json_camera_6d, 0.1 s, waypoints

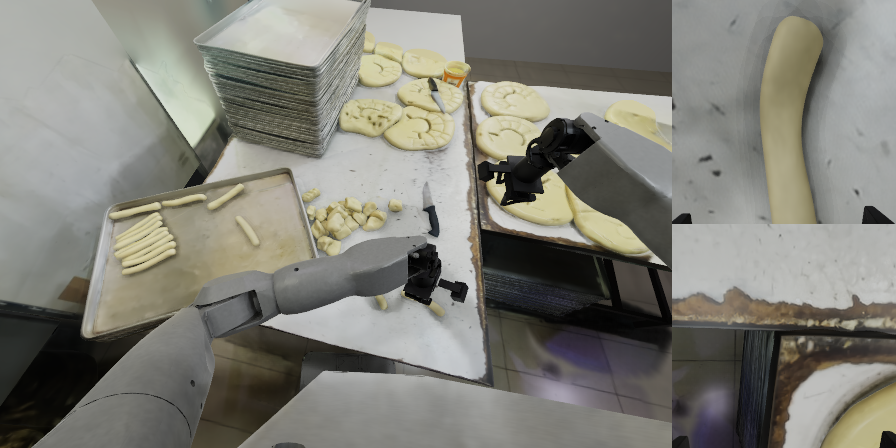R 459 -87 643, 6 38 92, 12 -92 37, 66. L 256 194 676, 33 60 73, -51 76 -40, 60. Base. Head 2 60. Camera 765, 0 -50 -87
{"right": {"position": [0.459, -0.087, 0.643], "rotation": [-0.991, -0.093, 0.101, 0.124, -0.919, 0.375], "gripper": 0.066}, "left": {"position": [0.256, 0.194, 0.676], "rotation": [0.797, 0.233, -0.557, -0.506, 0.763, -0.404], "gripper": 0.060}, "base": [0.000, 0.000, 0.000], "head": [0.043, 1.054]}

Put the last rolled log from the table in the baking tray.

{"right": {"position": [0.459, -0.087, 0.643], "rotation": [-0.992, -0.085, 0.097, 0.116, -0.916, 0.383], "gripper": 0.066}, "left": {"position": [0.268, 0.223, 0.701], "rotation": [0.814, 0.163, -0.558, -0.460, 0.768, -0.447], "gripper": 0.061}, "base": [0.000, 0.000, 0.000], "head": [0.040, 1.054]}
